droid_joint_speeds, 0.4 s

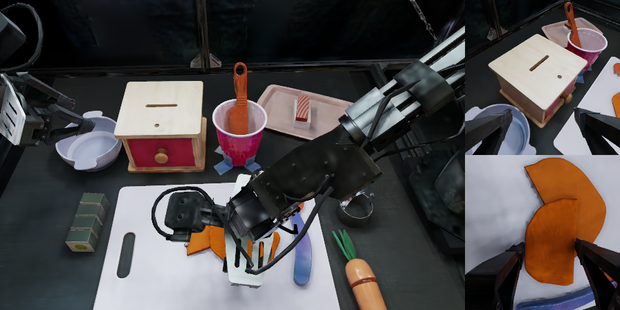R joints 15 20 18 -20 48 38, -66 -59 24, 21 16 -96, 97 -15 19, 56. L joints -9 -34 60 68 39 -96, 88 183 177, 49 -66 -57, -78 -62 5, 63. Camera -315 -37 537, 65 -3 -76, -4 -100 0

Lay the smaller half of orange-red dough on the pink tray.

[0.00, -0.08, -0.03, 0.03, 0.10, -0.03, 0.23, 0.00, 0.00, 0.00, 0.00, 0.00, 0.00, 0.00]
